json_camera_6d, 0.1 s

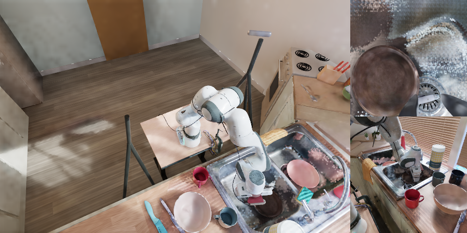R 472 502 1145, 24 62 75, -97 18 17, 40. Camera 1124, 0 -64 -77
{"arm": {"position": [0.472, 0.502, 1.145], "rotation": [0.029, 0.767, -0.641, -0.970, 0.176, 0.167], "gripper": 0.040}}

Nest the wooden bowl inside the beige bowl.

{"arm": {"position": [0.482, 0.514, 1.145], "rotation": [0.011, 0.770, -0.638, -0.966, 0.174, 0.193], "gripper": 0.040}}
